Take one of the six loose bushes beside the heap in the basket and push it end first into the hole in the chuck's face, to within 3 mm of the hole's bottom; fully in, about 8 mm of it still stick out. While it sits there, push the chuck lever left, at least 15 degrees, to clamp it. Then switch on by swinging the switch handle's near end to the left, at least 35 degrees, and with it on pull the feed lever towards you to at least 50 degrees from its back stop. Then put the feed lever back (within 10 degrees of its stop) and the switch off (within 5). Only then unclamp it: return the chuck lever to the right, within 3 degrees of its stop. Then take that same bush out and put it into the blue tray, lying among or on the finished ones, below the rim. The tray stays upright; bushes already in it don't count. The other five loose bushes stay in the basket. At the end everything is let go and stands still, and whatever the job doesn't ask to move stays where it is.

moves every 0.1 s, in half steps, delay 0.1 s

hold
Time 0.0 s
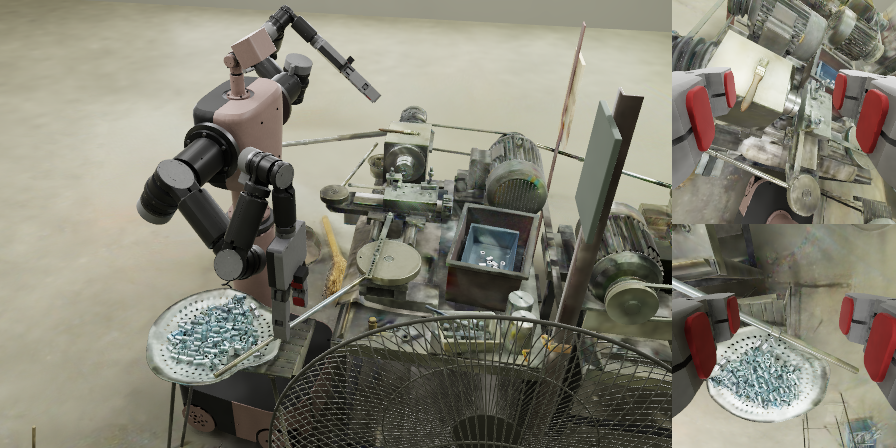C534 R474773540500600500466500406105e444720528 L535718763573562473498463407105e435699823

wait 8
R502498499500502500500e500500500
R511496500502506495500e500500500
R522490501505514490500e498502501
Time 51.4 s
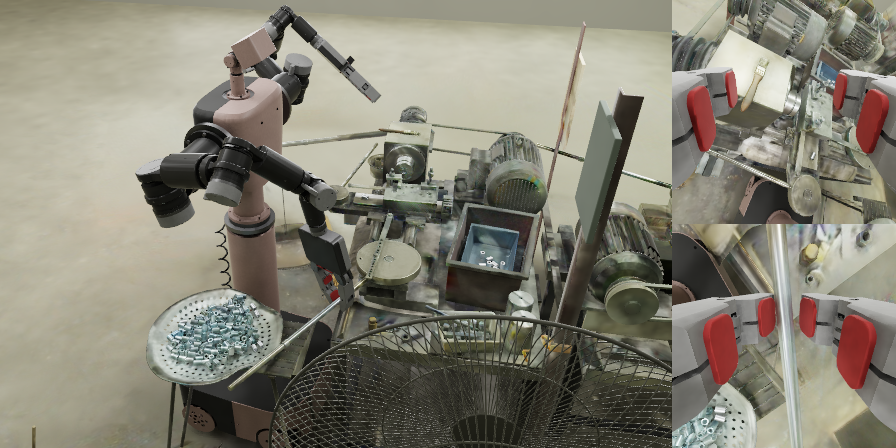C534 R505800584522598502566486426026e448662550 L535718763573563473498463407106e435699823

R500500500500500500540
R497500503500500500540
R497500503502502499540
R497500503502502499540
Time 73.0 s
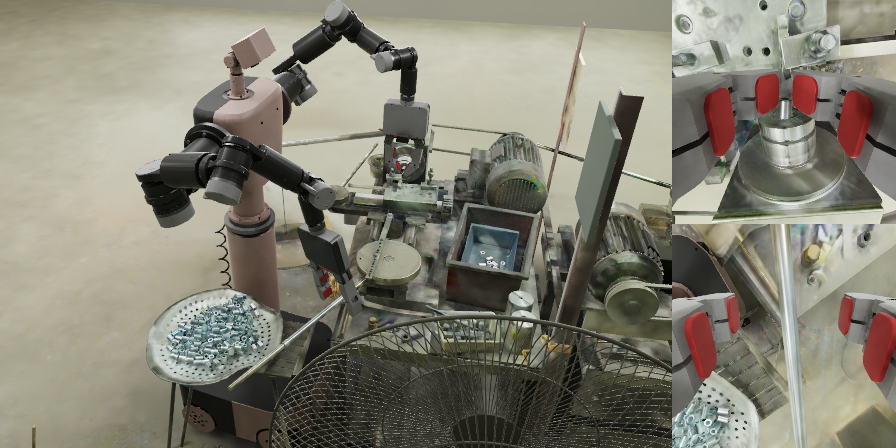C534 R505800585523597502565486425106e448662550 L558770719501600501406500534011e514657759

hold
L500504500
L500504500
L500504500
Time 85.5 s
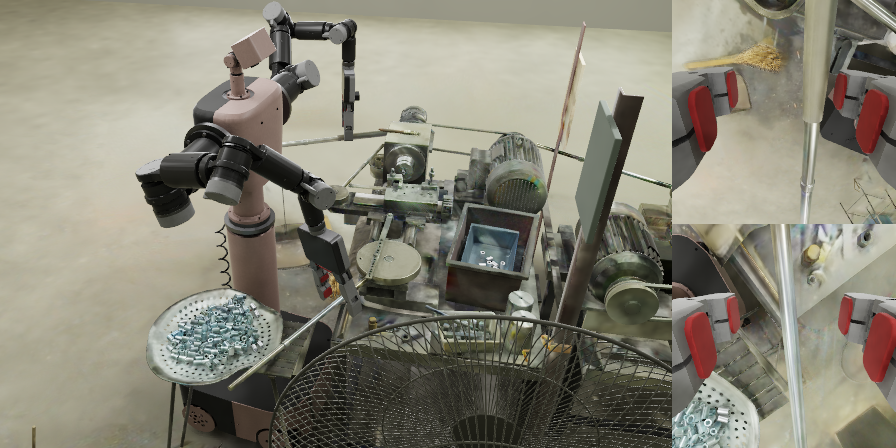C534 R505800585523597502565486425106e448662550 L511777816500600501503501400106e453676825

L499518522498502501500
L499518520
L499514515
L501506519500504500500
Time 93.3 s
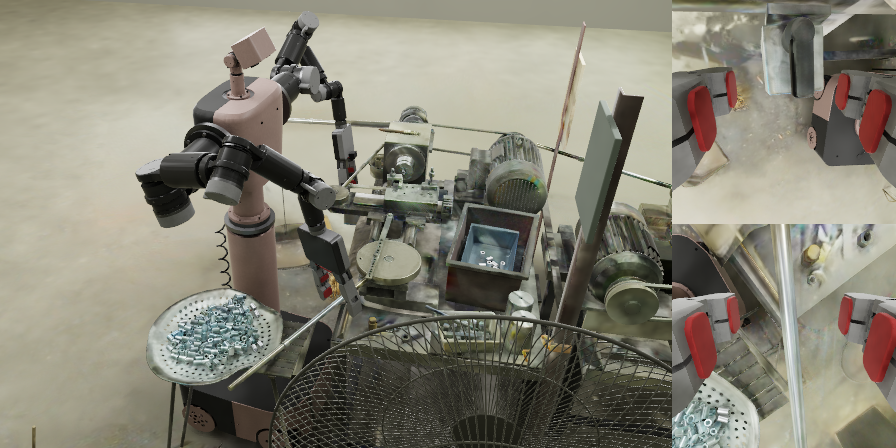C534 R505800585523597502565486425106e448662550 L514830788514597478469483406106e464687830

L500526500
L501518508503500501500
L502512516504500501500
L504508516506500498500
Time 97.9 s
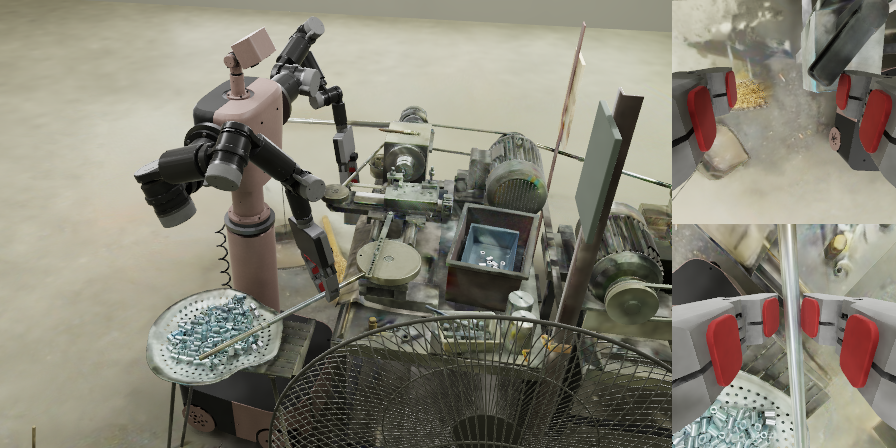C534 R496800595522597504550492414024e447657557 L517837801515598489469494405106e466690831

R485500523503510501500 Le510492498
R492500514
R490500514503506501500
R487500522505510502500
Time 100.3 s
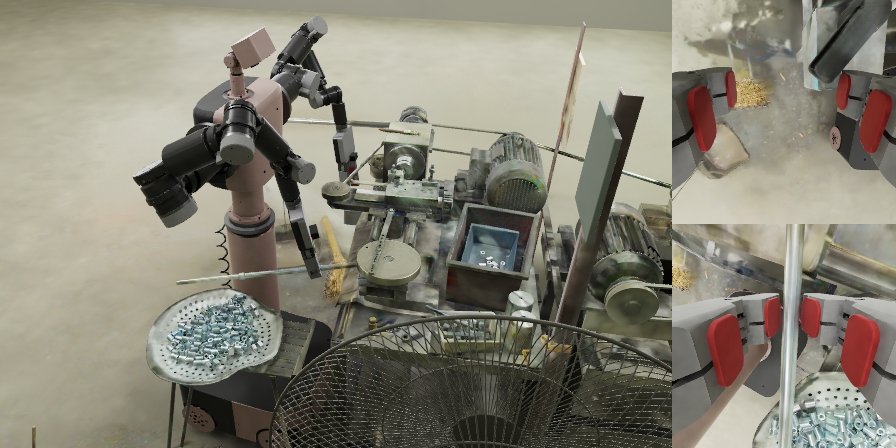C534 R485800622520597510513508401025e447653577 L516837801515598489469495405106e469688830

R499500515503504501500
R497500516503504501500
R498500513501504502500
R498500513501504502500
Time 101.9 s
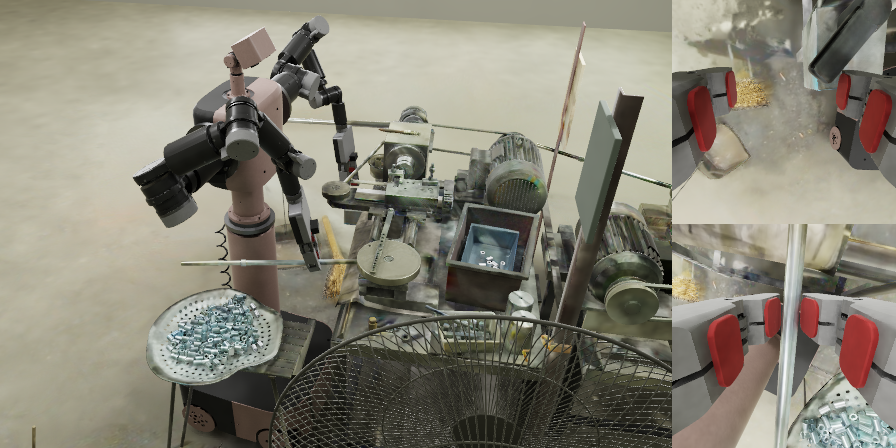C534 R485800630520597511503511401024e447654583 L516837801515598489469495405106e470687830

R500500506501502502500
R500500506
R500500506
R498500507502502499500
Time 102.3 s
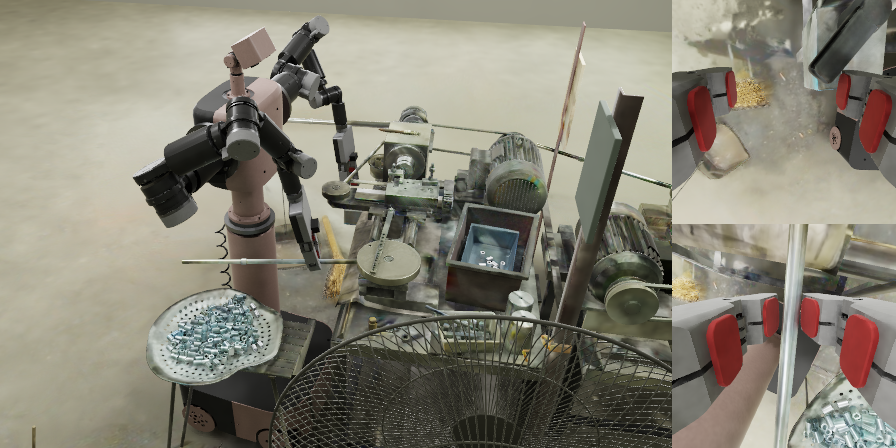C534 R486800631519597511502511401025e448654583 L516837801515598489469495405106e470687830

R498500507
R499500503
hold
hold
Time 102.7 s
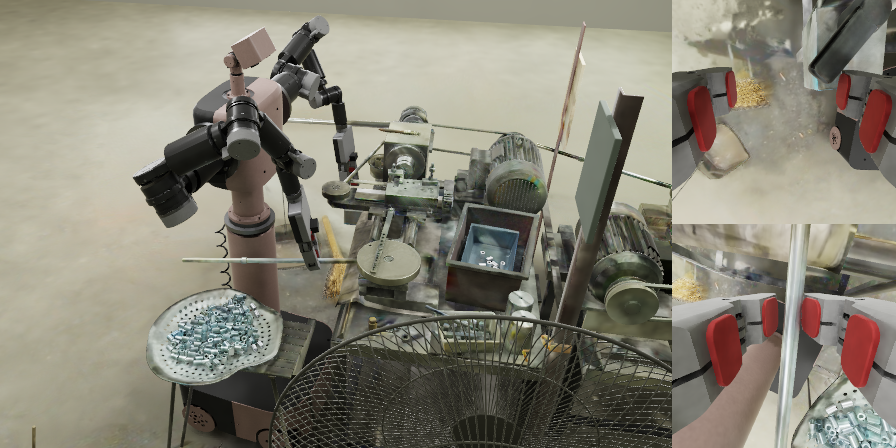C534 R485800632519597512501512401026e448654584 L516837801515598489469495405106e470687830

hold
hold
hold
hold
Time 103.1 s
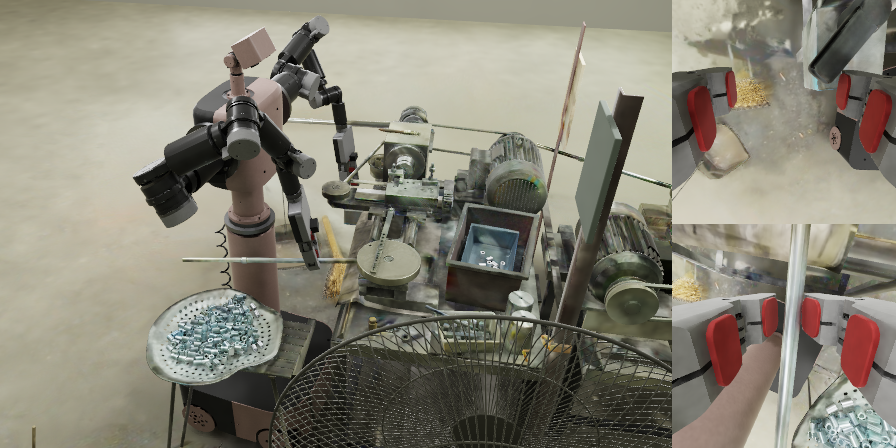C534 R485800632519597512501512401028e448654584 L516837801515598489469495405106e470687830

hold
hold
hold
hold
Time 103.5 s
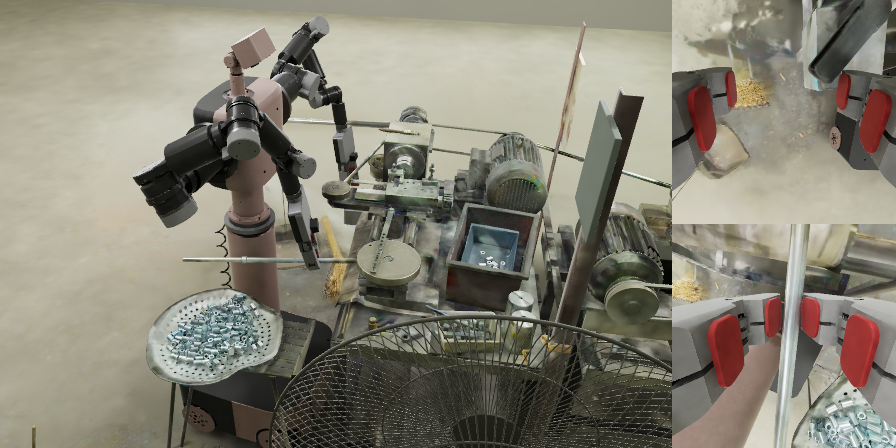C534 R485800632519597512501512401026e448654584 L516837801515598489469495405106e470687830

hold
hold
hold
hold
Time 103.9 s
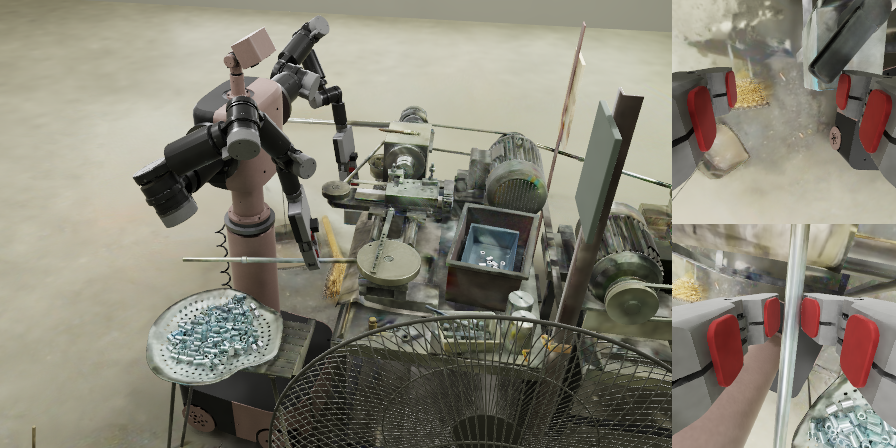C534 R485800632519597512501512401025e448654584 L516837801515598489469495405106e470687830

hold
hold
hold
hold
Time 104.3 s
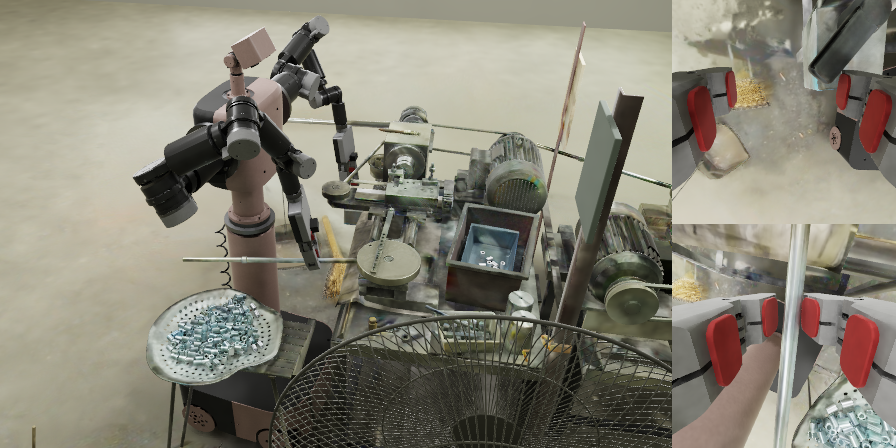C534 R485800632519597512501512401027e448654584 L516837801515598489469495405106e470687830

hold
hold
hold
hold
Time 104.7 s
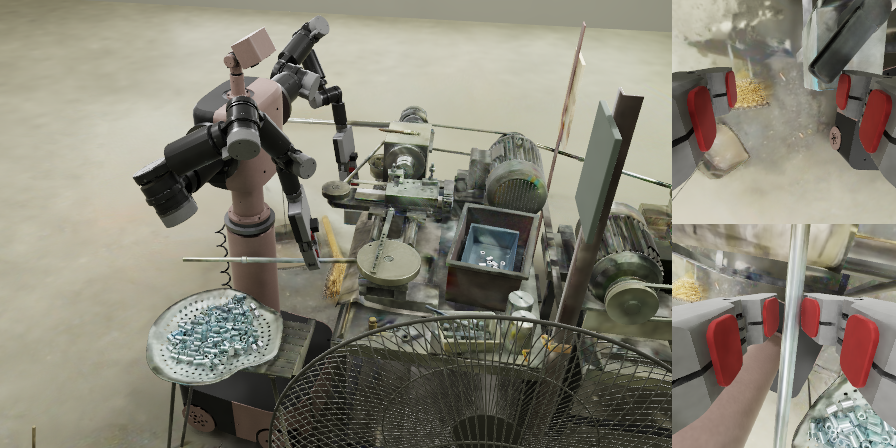C534 R485800632519597512501512401027e448654584 L516837801515598489469495405106e470687830

hold
hold
hold
hold
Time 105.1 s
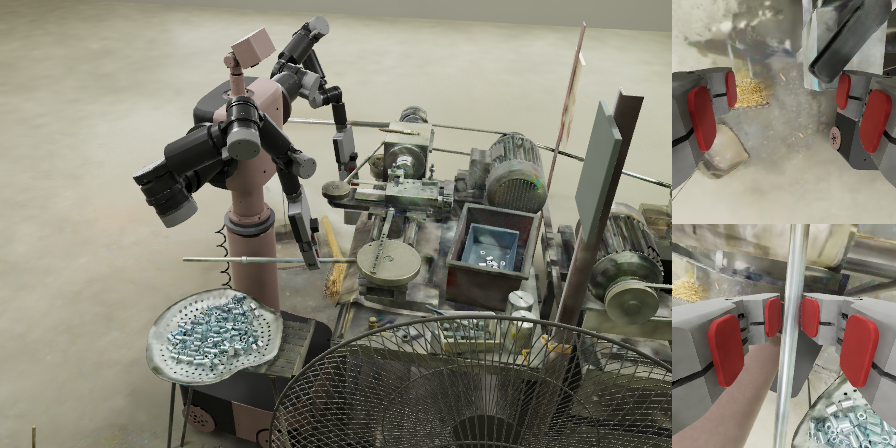C534 R485800632519597512501512401025e448654584 L516837801515598489469495405106e470687830

hold
hold
hold
hold
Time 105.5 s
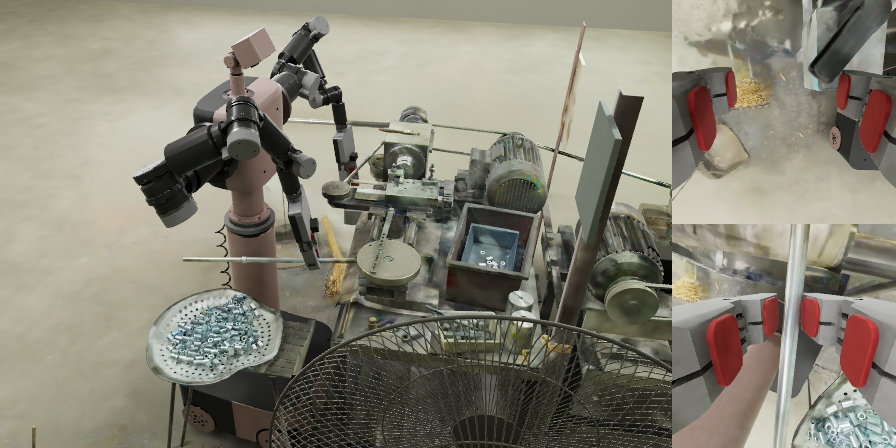C534 R485800632519597512501512401026e448654584 L516837801515598489469495405106e470687830

hold
hold
hold
hold
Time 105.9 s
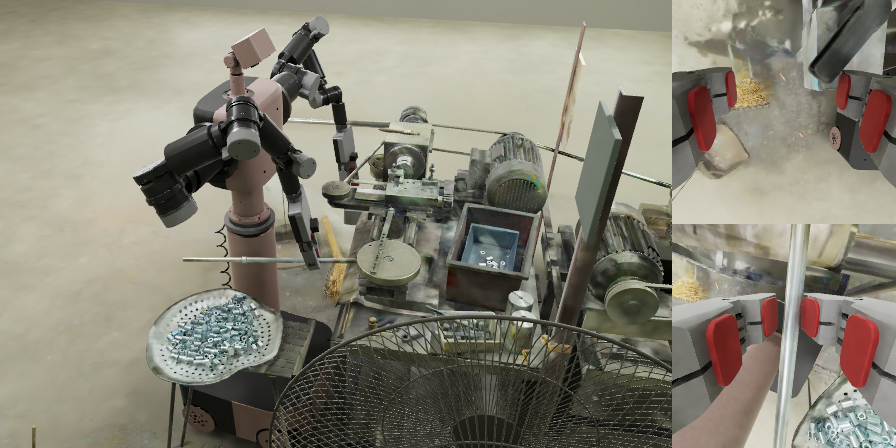C534 R485800632519597512501512401028e448654584 L516837801515598489469495405106e470687830

hold
hold
hold
hold
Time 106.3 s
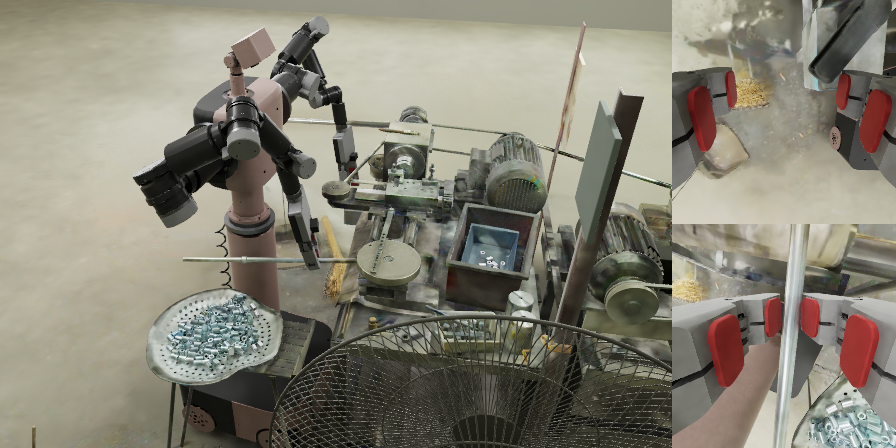C534 R485800632519597512501512401025e448654584 L516837801515598489469495405106e470687830

hold
hold
hold
hold
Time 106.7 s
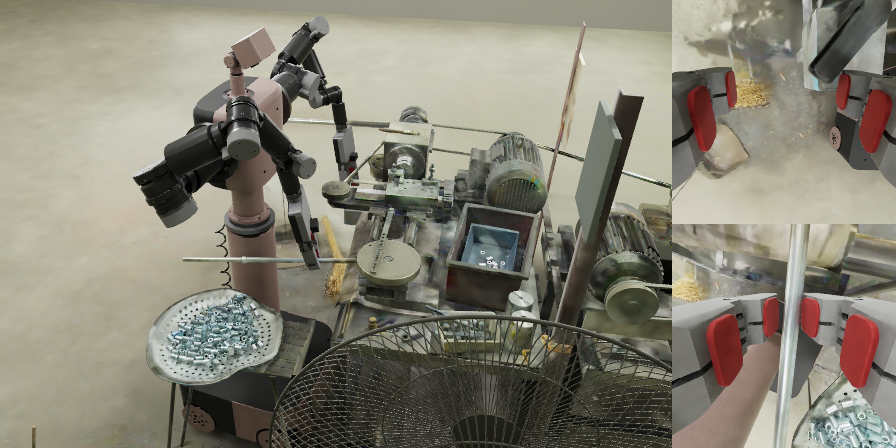C534 R485800632519597512501512401026e448654584 L516837801515598489469495405106e470687830

hold
hold
hold
hold
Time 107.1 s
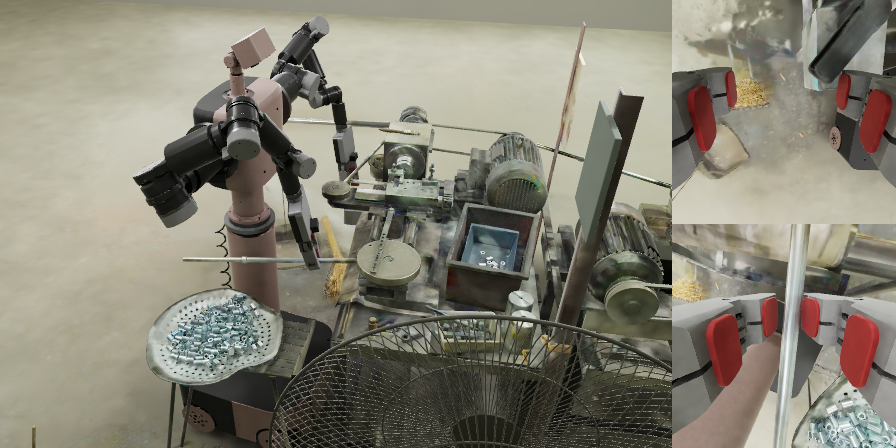C534 R485800632519597512501512401028e448654584 L516837801515598489469495405106e470687830

hold
hold
hold
hold
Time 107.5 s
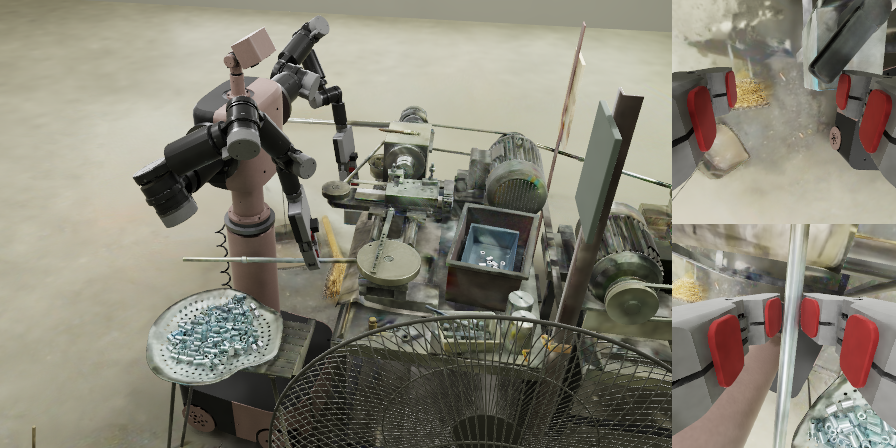C534 R485800632519597512501512401025e448654584 L516837801515598489469495405106e470687830

hold
hold
hold
hold
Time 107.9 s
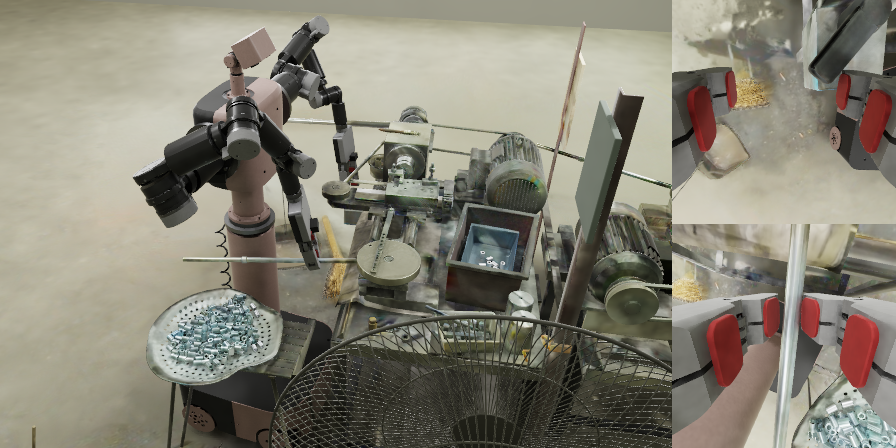C534 R485800632519597512501512401025e448654584 L516837801515598489469495405106e470687830

hold
hold
hold
hold
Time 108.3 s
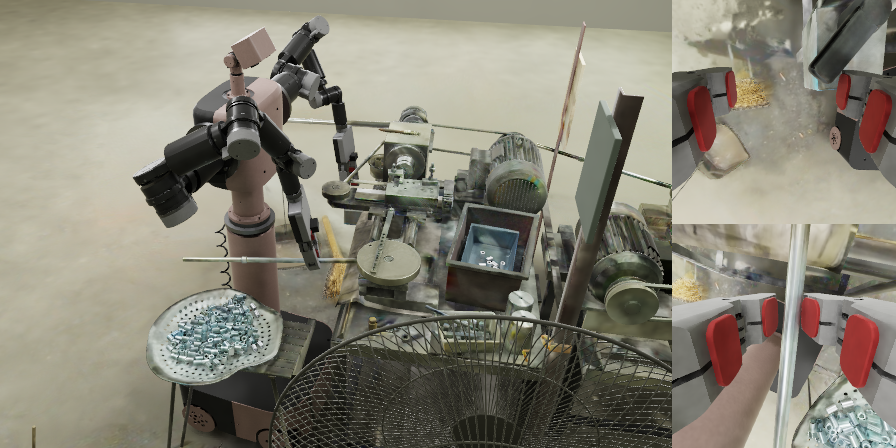C534 R485800632519597512501512401028e448654584 L516837801515598489469495405106e470687830

hold
hold
hold
hold
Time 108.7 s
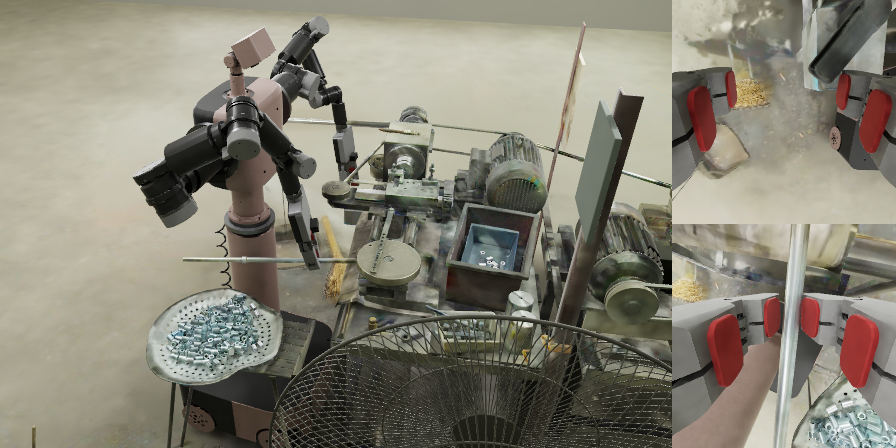C534 R485800632519597512501512401026e448654584 L516837801515598489469495405106e470687830

hold
hold
hold
hold
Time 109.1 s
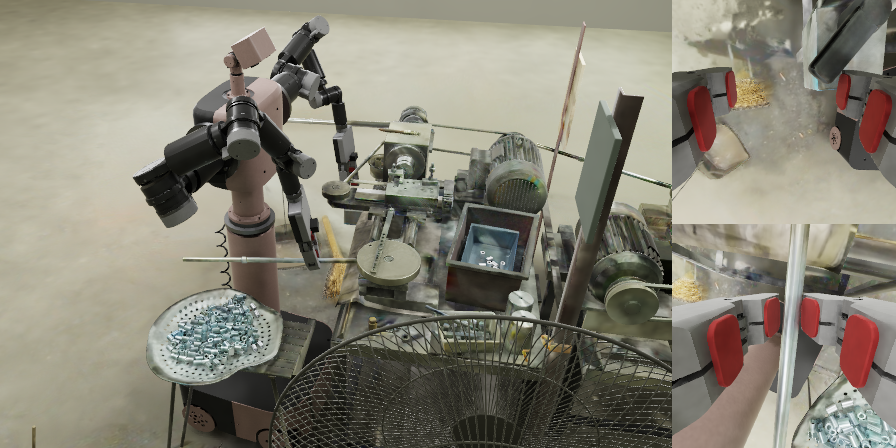C534 R485800632519597512501512401025e448654584 L516837801515598489469495405106e470687830

hold
hold
hold
hold
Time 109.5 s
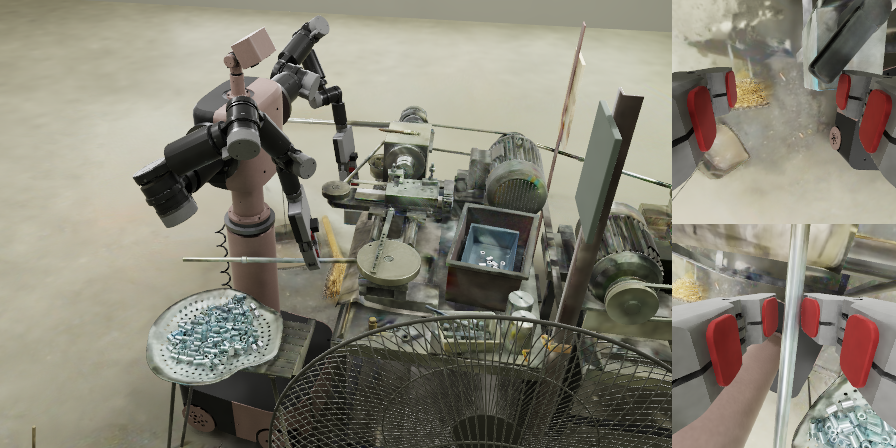C534 R485800632519597512501512401028e448654584 L516837801515598489469495405106e470687830

hold
hold
hold
hold
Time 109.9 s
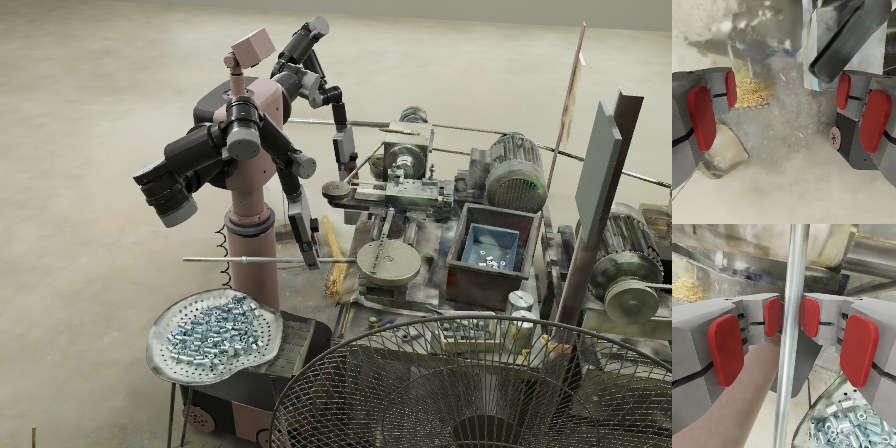C534 R485800632519597512501512401025e448654584 L516837801515598489469495405106e470687830

hold
hold
hold
hold
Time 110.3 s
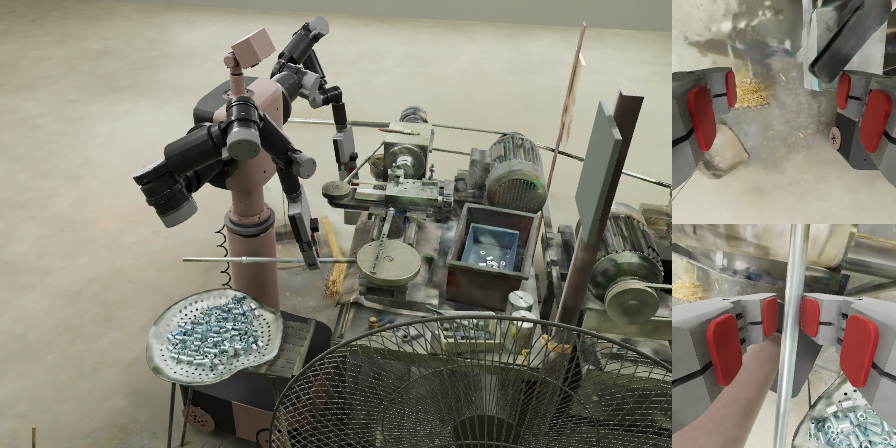C534 R485800632519597512501512401027e448654584 L516837801515598489469495405106e470687830

hold
hold
hold
hold
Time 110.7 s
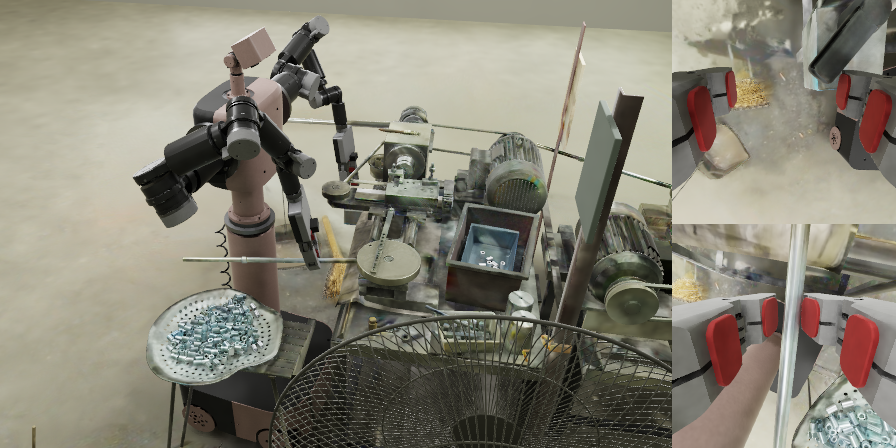C534 R485800632519597512501512401028e448654584 L516837801515598489469495405106e470687830

hold
hold
hold
hold
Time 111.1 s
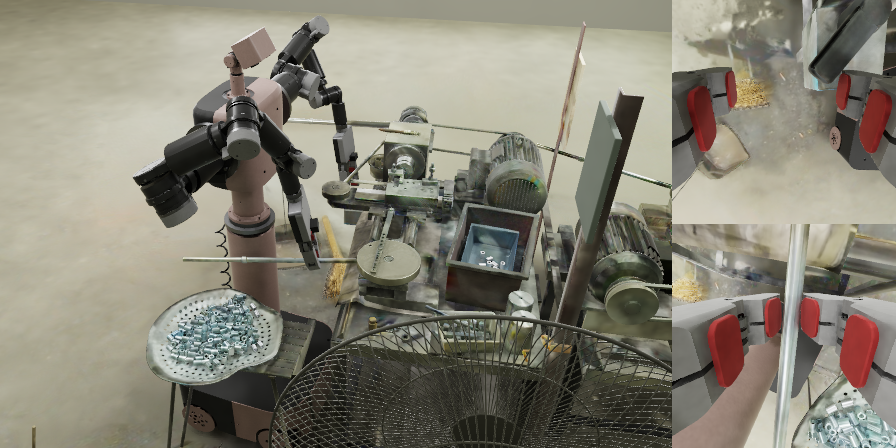C534 R485800632519597512501512401026e448654584 L516837801515598489469495405106e470687830

hold
R500500489498496501500
R500500477497492499500
R501500474497492497500
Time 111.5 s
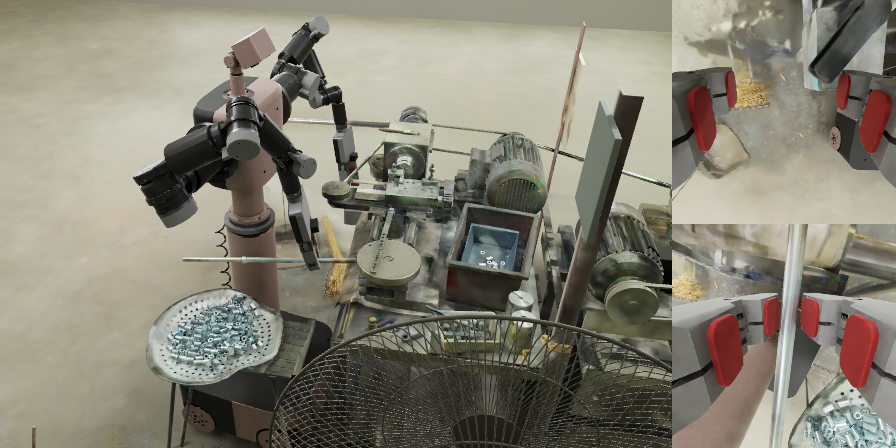C534 R485800631519597512503512401025e448654583 L516837801515598489469495405106e470687830

R499500473497490499500
R500500472497490499500
R501500474497492499500
R502500471495490498500
